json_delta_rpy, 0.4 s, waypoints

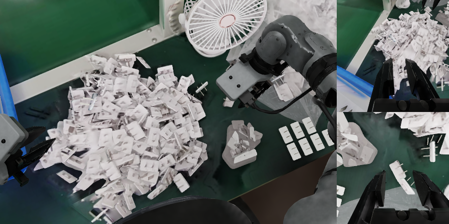R 256 -197 27, -15 41 -90, 94 33 -1, 45. L 277 154 123, 33 -72 -61, -91 -43 1, 21. Camera 96 1 737, 24 -9 -97, -35 -94 0

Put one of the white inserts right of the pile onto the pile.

{"right": {"position": {"x": -2.5, "y": 0.4, "z": -8.9}, "rotation": {"roll": -0.4, "pitch": 0.4, "yaw": 0.4}, "grip": 0.55}, "left": {"grip": 0.25}}
